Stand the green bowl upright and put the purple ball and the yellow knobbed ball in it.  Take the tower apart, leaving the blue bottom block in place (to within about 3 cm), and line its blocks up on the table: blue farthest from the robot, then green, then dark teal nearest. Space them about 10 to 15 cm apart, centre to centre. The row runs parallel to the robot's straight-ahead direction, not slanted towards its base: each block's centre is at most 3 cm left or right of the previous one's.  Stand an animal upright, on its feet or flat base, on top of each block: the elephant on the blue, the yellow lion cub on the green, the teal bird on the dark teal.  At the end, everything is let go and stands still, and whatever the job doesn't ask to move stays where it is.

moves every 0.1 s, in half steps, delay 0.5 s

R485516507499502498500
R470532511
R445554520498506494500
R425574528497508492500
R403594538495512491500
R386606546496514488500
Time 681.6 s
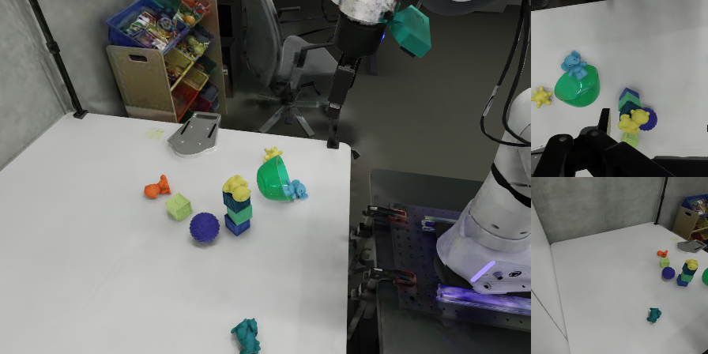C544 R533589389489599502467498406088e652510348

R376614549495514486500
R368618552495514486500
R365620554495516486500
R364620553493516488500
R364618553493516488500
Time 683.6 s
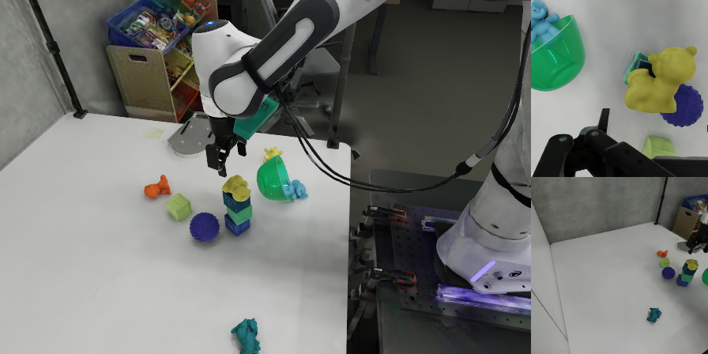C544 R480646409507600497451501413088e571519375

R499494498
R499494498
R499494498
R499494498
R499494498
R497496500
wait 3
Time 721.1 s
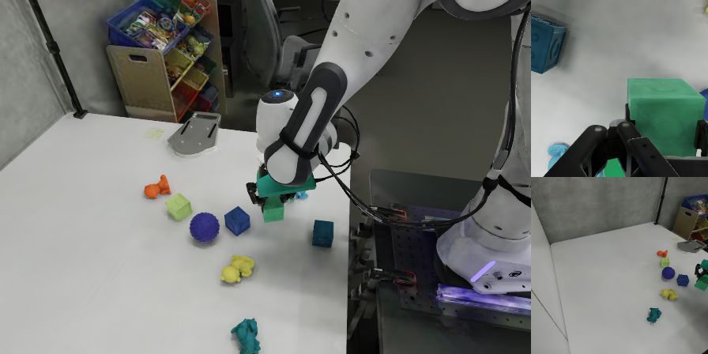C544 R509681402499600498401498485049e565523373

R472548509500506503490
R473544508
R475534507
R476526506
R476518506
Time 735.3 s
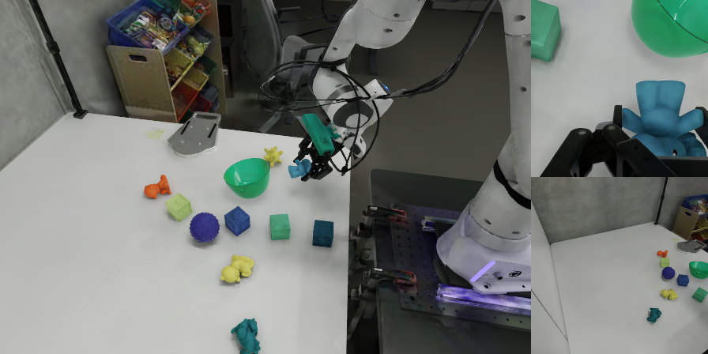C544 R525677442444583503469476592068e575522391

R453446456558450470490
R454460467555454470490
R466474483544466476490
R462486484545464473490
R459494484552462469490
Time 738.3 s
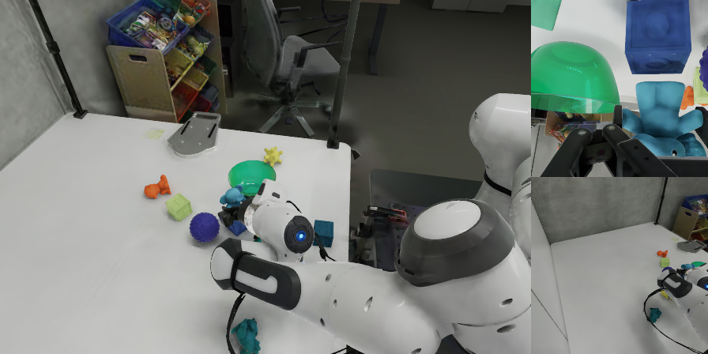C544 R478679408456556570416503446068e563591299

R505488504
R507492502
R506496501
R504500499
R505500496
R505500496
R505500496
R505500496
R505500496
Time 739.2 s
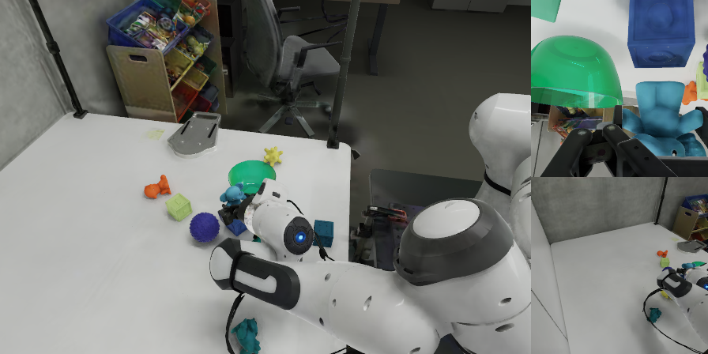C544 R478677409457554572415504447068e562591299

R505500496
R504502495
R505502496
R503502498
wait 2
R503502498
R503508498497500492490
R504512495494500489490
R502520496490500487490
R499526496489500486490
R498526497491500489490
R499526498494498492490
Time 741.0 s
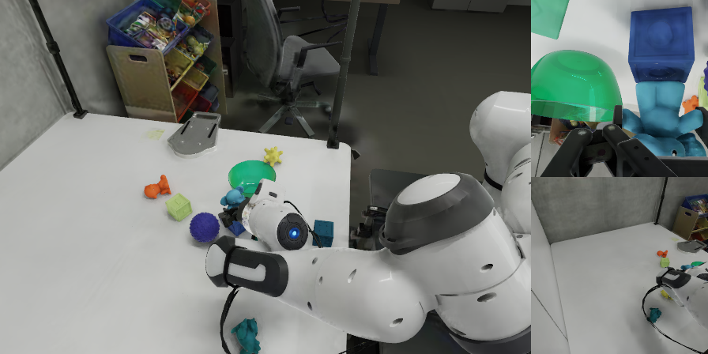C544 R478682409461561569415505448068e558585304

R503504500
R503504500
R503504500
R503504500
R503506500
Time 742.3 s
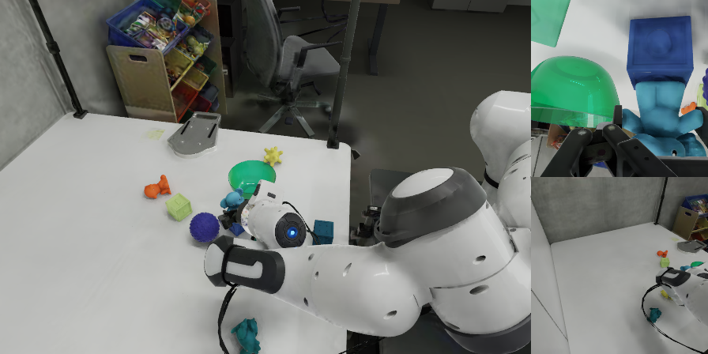C544 R478683408462561569415506447068e557585305

R502502499500500500521
R500502500500500500521
R500502500500500500514
R500502500500500500506
hold
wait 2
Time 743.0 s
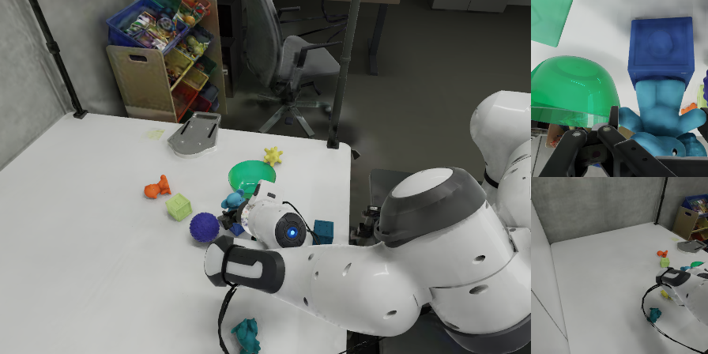C544 R478683409462562569416507447078e557585305

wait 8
R507486487
R516474472
R529448447
R545428424
R553408408496494495500
R557396400495488491500
R539396424491472479500
R520400451487460470500
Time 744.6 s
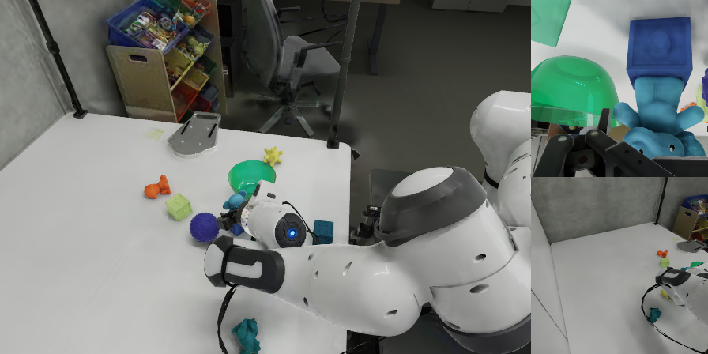C544 R478682408462561569415507447088e557583304

R499416483482450461500
R490432503478444456500
R485450509477442454500
R482462509477442454500
R480476503477440454500e496370615
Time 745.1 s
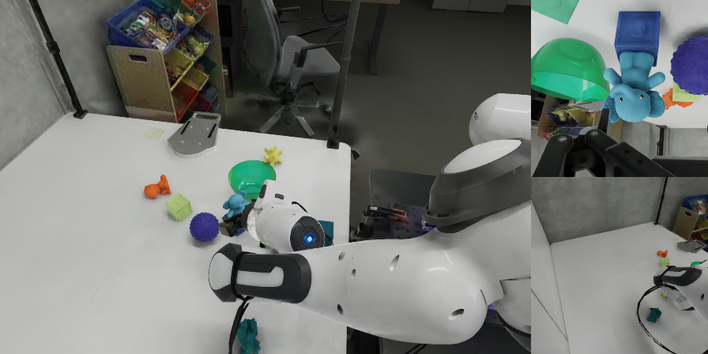C544 R481668393458562566421511440088e565567299

R477486500477440454500
R478498494477440454500
R479506496478440456500
R478522497481440456500
R468534502483440455500
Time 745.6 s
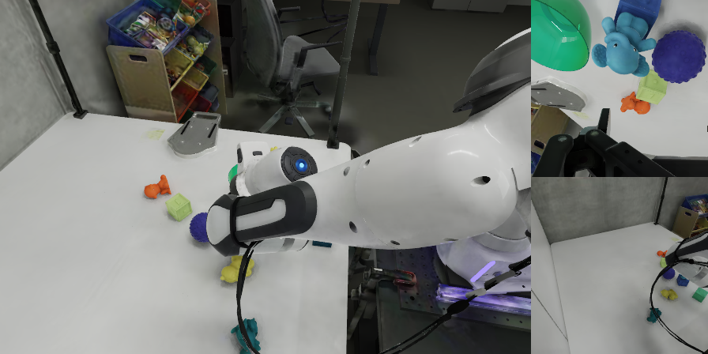C544 R474656395457577547452524416088e566545309

R464556505486440455500
R457574510488440456500
R459596512490444457500e417584557
R461616512492448458500e412602556
R467616510495456464500
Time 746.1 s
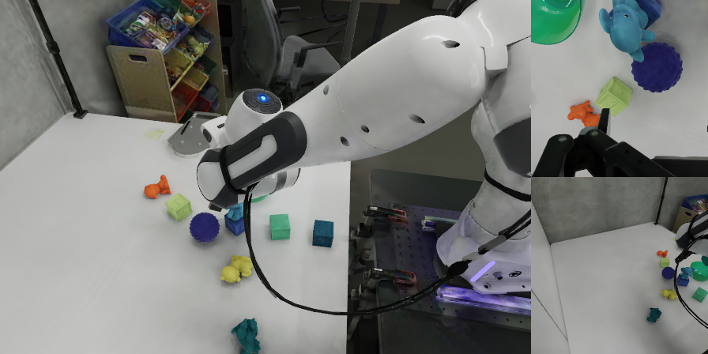C544 R467656395470593518500519402088e562535326

R472610509495462468500
R481592505498472474500
R487576500500480477500
R498556497499488483500
R502542493500494487500
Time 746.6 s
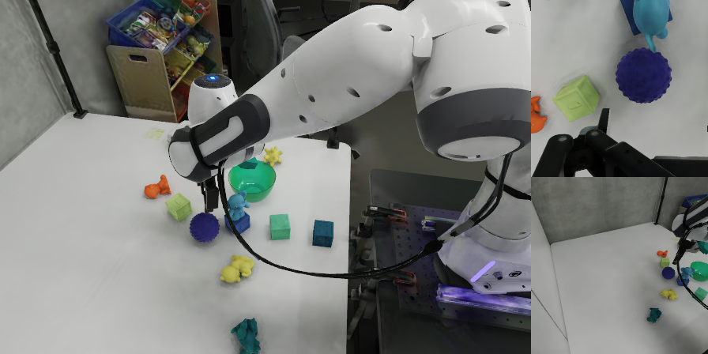C544 R459666397488599502538507408088e552541337

R509534493501498489500
R514530492500500490500
R517530492500500490500
R517530492500502490500
R518530494500502490500
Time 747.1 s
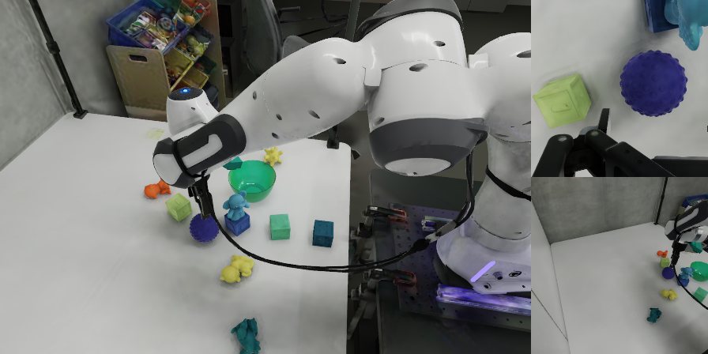C544 R455674399496600500551502414088e545550343

R519530492500502490500
R519532492500502490500
R519532492500502490500
R518532491500502490500
R518532491500502490500
R518530491500502490500
R518550491501502489500
R520568490501502489500
R521582491501502489500
R519590492501502492500
R515582496502504493500
R510574497502504496500
R508566497
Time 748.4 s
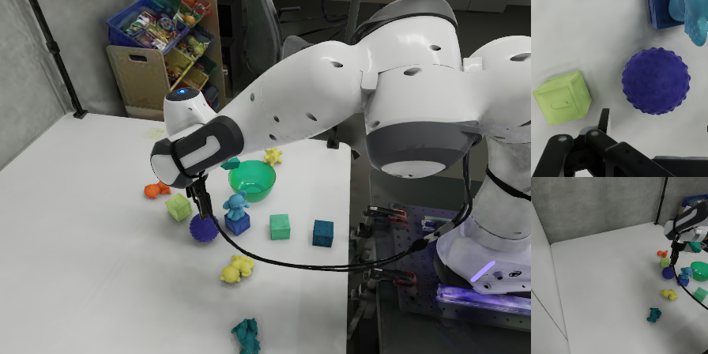C544 R454675399496600499552501414088e544552343

R506564495
R506562495
R506564495
R508564494
R508566494
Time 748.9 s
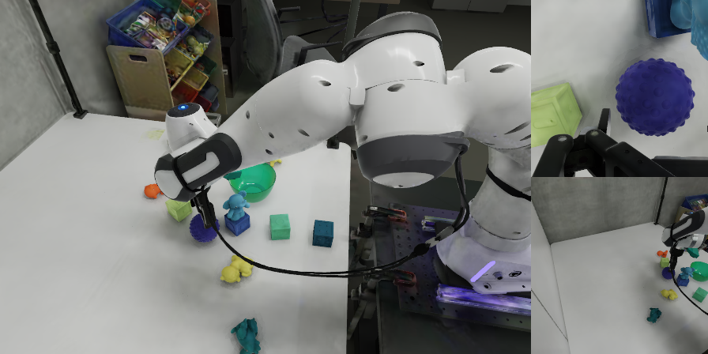C544 R456684399499600499552500415088e542557344

R508564494
R509562495
R509554495
R509546495
R509538495
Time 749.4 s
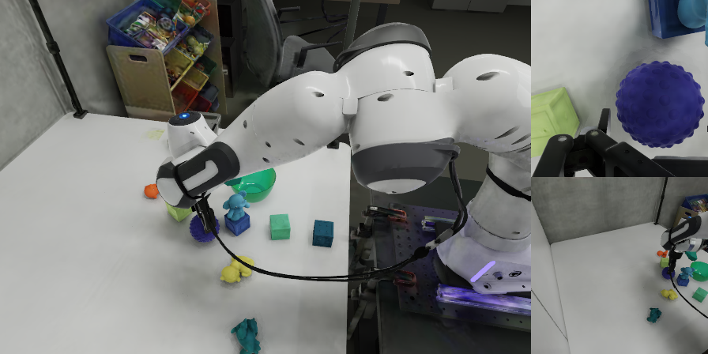C544 R456689399499600499552500415088e541560345

R509536495
R511536494
R512536496
R514536495
R514536495
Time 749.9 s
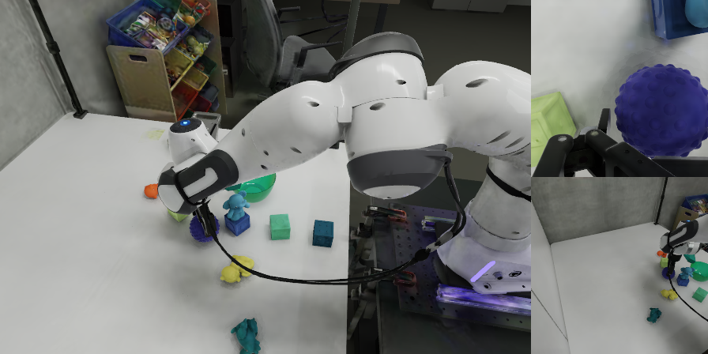C544 R456693398499600499552500415088e540563345

R514536495
R514536495
R514536495
R512534496
R507524499
R502512499
R498500497
R496496495
R499494496
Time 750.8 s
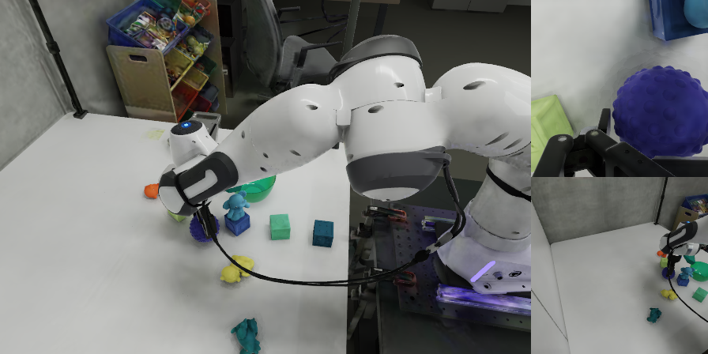C544 R456695398500600499551499414088e540564345

R500496497
R503496498
R503496498
R503496498
R503496498
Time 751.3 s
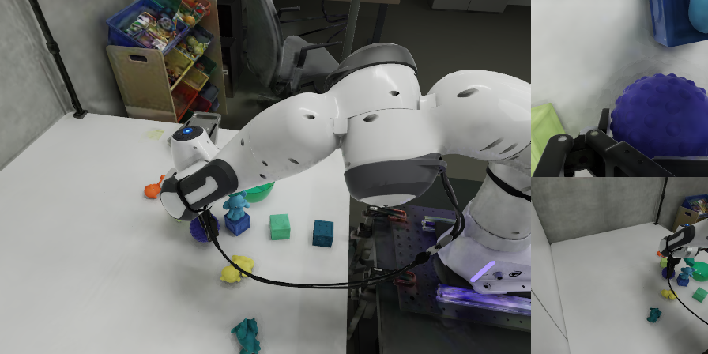C544 R457698398500600499551500414088e539567345

R503496498
R503496498
R503496498
R504496499
R504498502
R507498502
R507500502
R507500502
R507500502500502497460
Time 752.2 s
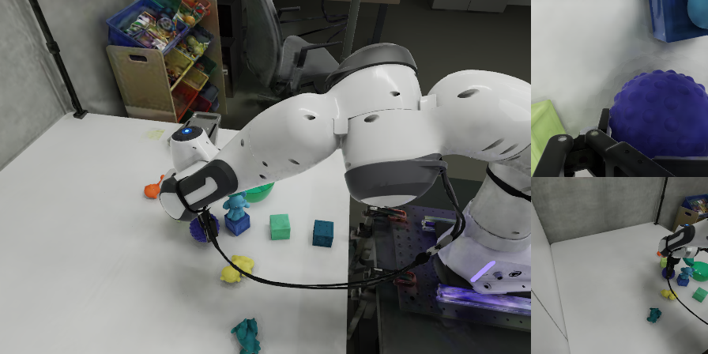C544 R456698398500600499552500414088e539567345

R507500502500502497460
R507500502500502497460
R508506501500502497460
R508506501500502497460
R508504501500502497460
R508504501
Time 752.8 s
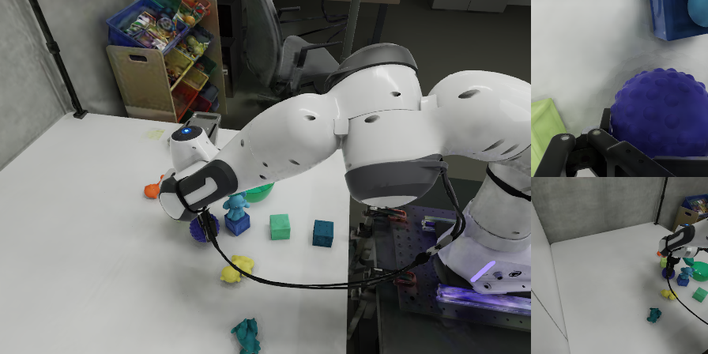C544 R456697398500600500552500414080e540567344

R508504501
R508504501
R508504501
R508504501
R508504501
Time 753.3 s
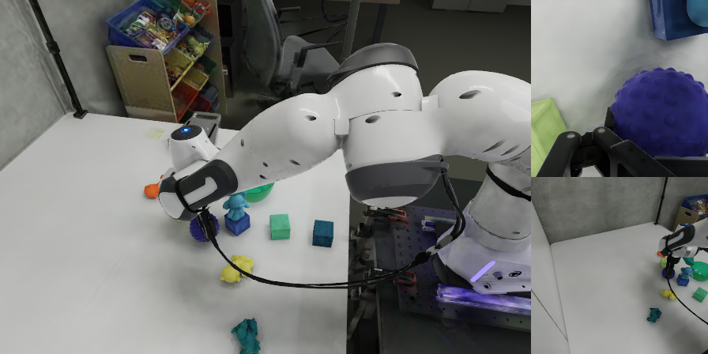C544 R456697398500600500551500414080e540566344

R507504502
R507504502
R506504501
R506504501
R506504501
R506504501
R506504501
R506504501
R506504501
R506504501
R506504501
R506484501
R506464501
R503428500
R496390498
R489356493498502507490
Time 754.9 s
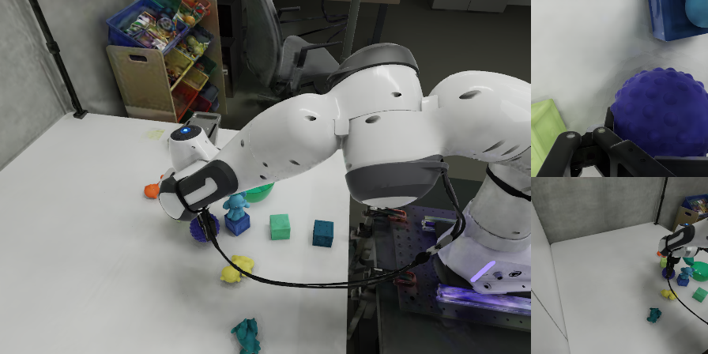C544 R456697398500600500551500414080e540566344

R487336487496502508490
R498326494493508511490
R508324504491512512490e557364511
R528332529492524516490e564360524
R542338551490534520490
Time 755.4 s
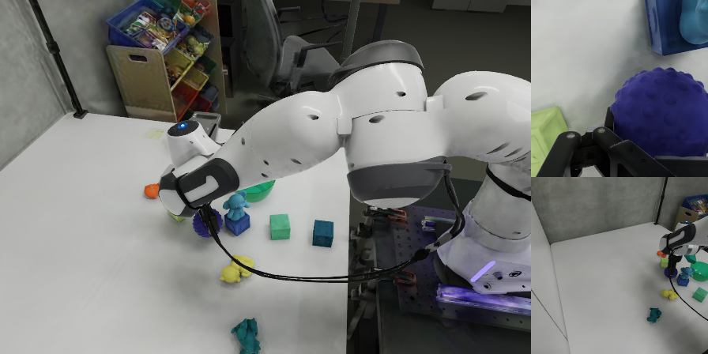C544 R459692400504600502551500414080e541564343

R561364579488546524490
R572388596489554529490
R579434608492560532490
R576472614493564536490
R568518610493562536490e523458568
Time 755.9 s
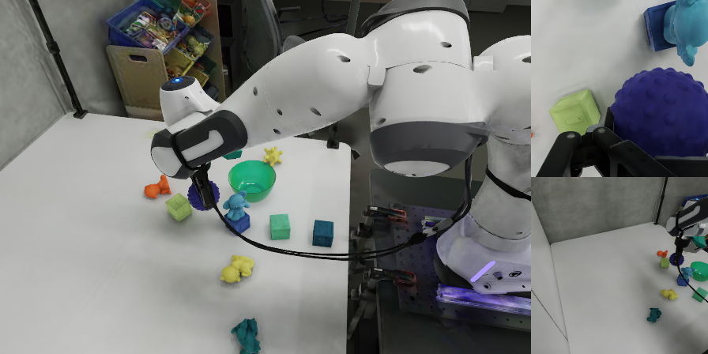C544 R459667405502600503545502411080e546548342

R559550606494560535490e506482576
R539572583496548531490
R520580565498538527490
R498574542502522522490
R484570528504510518490
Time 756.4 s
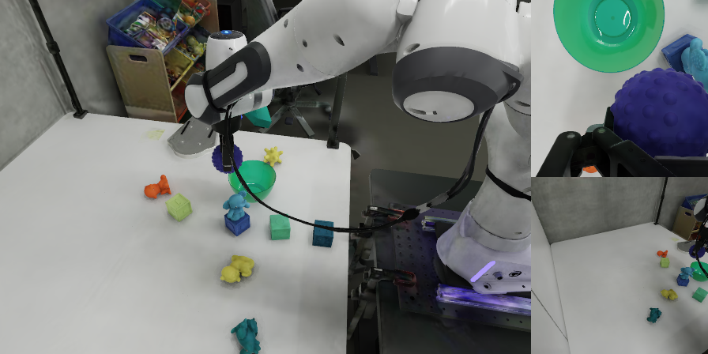C544 R477656429490600502507503400080e553536350

R472550519505502514490
R462534517507498512490
R459510519507498512490
R458494520507498515490e500502523
R460482521507498515490e506494524
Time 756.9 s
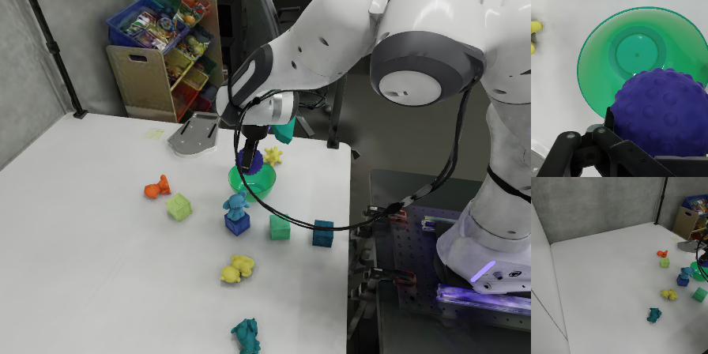C544 R488673439482598501482498402080e550539359

R463478521507498515490
R465476520505498514490
R466474519505498514490
R465474517505498514490
R467476516505498514490
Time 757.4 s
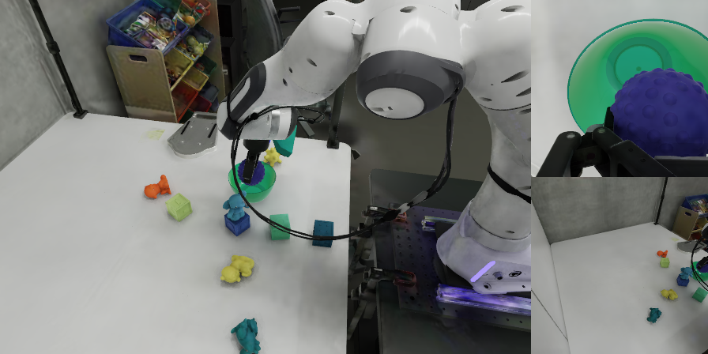C544 R488680439483598502481498402080e547543361

R467476516505498514490
R467476516505498514490
R467476516505498514490
R468476517505498514490
R473478514503498510490
R482480506501498507490
R487482503501498507490
R489484499499498506490
R490486497499498506490
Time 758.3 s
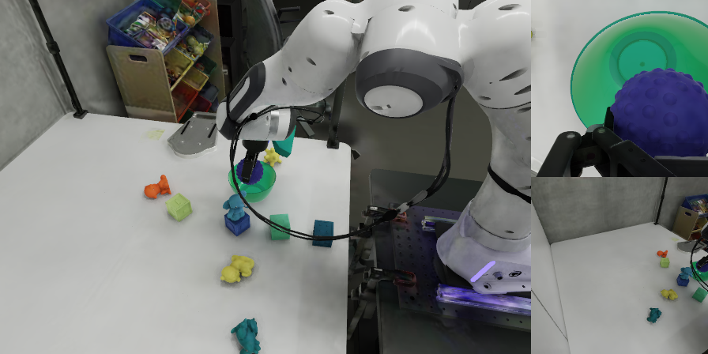C544 R486680440481598504481500402080e547544362

R490486497499498506490
R490486497499498506490
R492486499499498506490
R492484499499498506490
R492484499499498506490
